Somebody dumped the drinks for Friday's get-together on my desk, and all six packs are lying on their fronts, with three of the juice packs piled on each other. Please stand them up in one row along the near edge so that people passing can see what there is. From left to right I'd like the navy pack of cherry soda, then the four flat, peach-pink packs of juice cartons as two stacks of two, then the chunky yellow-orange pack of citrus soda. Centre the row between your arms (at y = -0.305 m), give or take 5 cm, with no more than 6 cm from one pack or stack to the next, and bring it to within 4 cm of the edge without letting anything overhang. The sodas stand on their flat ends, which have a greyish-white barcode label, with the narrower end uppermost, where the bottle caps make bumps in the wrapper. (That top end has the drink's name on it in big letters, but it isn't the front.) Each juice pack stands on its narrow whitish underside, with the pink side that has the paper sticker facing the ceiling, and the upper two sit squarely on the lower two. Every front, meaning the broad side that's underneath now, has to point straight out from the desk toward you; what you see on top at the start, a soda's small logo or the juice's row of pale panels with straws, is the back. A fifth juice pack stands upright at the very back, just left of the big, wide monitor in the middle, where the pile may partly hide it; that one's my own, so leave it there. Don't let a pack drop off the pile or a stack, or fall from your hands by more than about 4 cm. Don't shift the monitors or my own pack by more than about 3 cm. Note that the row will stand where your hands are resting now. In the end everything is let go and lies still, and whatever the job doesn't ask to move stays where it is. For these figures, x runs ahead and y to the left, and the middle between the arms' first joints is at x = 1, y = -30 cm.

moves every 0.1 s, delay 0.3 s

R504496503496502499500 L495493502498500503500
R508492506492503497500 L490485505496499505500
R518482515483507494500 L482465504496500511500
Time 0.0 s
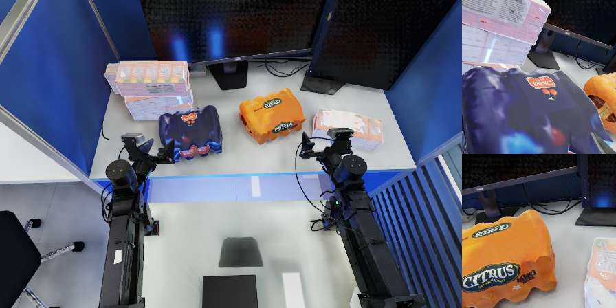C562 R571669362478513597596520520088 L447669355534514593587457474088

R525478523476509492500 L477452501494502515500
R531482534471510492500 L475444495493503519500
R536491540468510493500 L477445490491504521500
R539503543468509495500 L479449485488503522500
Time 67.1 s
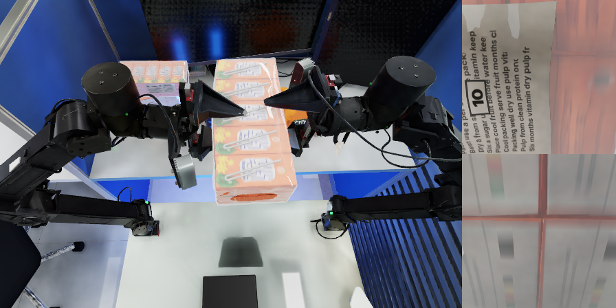C562 R513579306400500491500600501088 L506582306600503493497600499069

R497510500 L498495500
R498510500 L499495499
R497510500 L499496499
R497510500499499497500 L499496500
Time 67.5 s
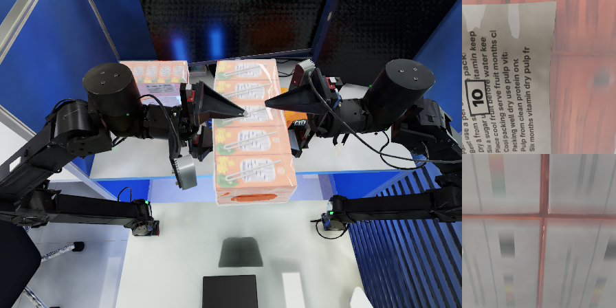C562 R513579306400499491499600501088 L506582306600503493496600499069

R497510500499499497500 L499496500
R498510500499499497500 L499496500
R498509501499500497500 L499496500
R498508501499500497500 L499495500
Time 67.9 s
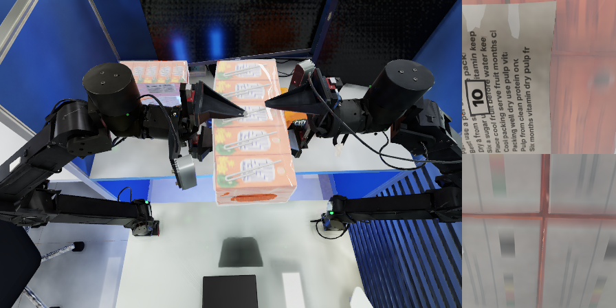C562 R513579306400498491498600501088 L506582306600504493496600498069

R498507501499500497500 L499495501
R498507501499500497500 L499495501
R498507501 L499495500
R499506500 L499495499
R499506500 L500495499
R499505501 L500495500
R499504501 L499495501501500497490
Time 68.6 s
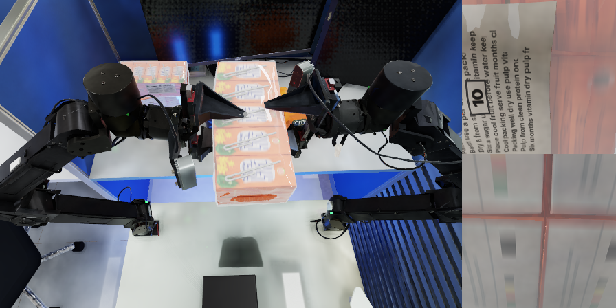C562 R513580306400499490498600501088 L506582306600504493496600498069

R499504500 L499495500501500497490
R499504500 L499494499501500497490
R499503500 L499494500501500497490
R499502500 L499494501
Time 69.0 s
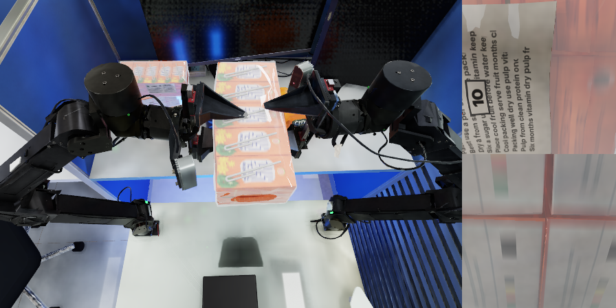C562 R513580306400499490499600501088 L506583306600505493495600498069

R499502500 L500494500
R500502500 L500494500
R499503500 L499495501
R499503500 L499495500
R499503500 L499495499
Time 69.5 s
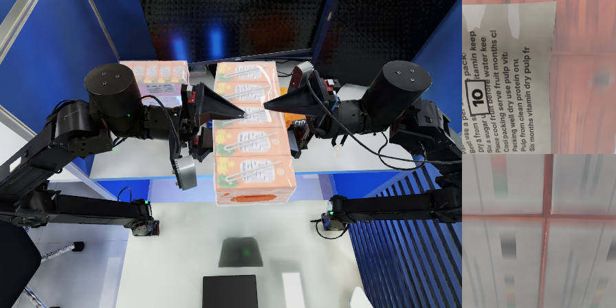C562 R513580306400499491499600501088 L506583306600504493495600498069

R499503500 L499496500
R499503501 L499496501
R500503501 L500496500
R500502500 L499496499
R499503501 L499497500
R499503501 L499498500
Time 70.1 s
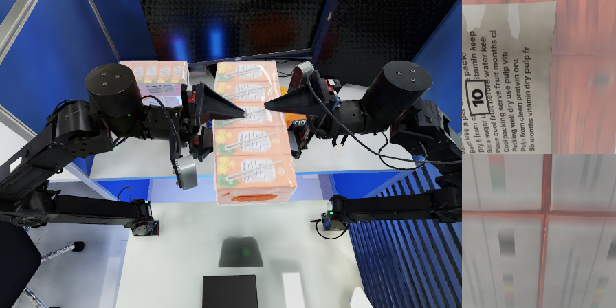C562 R513580306400499490499600501088 L506583306600504493496600498069

R500502501
R500502501
hold
hold
hold
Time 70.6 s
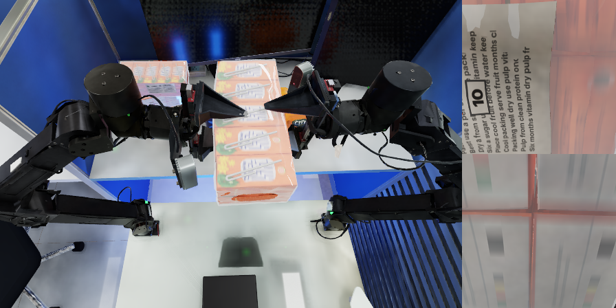C562 R513581306400500490499600501088 L506582306600503494497600498069

R504500500
R509501500
R519500500
R527500501
R527506507501500498500 L503505503498499502490
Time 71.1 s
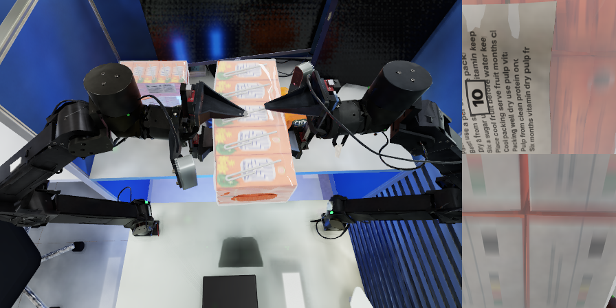C562 R514581306400500491500600501088 L506582306600503494497600498069

R524511512502502496500 L507511508496498505490
R518524524504506492500 L514526518491494511490
R514533534506510489500 L519540526487491516490
R517540541507515487500 L519553532484488521490
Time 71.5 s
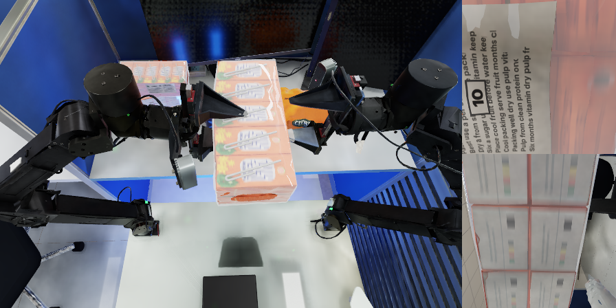C562 R523582310400501495501600502088 L506582306600503493497600498069

R522542543508518487500 L517560534482486523490
R530541540508520487500 L513564534481486524490
R534540538508521487500 L509564532480486524490
R539537534508522486500 L502564529480485523490
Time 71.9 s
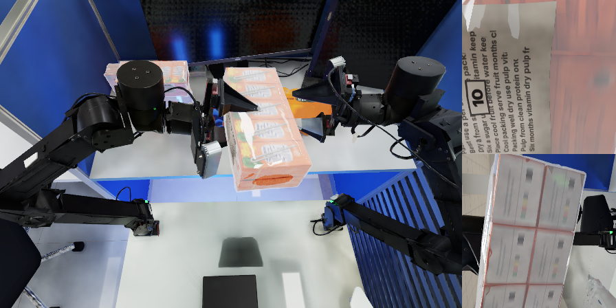C562 R530594326402515515516599506088 L512593316598518503483597483069

R543535533508523484500 L497564528480484522490
R549532529507523482500 L492564525479484522490
R553531528507524481500 L488566523478484523490
R557528521505524478500 L481567521478483524490
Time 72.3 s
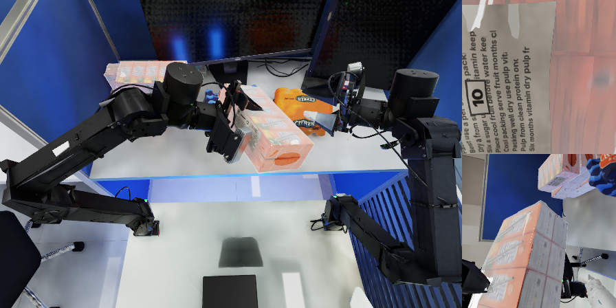C562 R544609342416528547535594507088 L515614330588544516466583456069

R560524516504524476500 L475568518477482525490
R558522506502523476500 L469568514477481526490
R556521499501521476500 L464568509476481526490
R541516494500515481500 L457567504475480527490
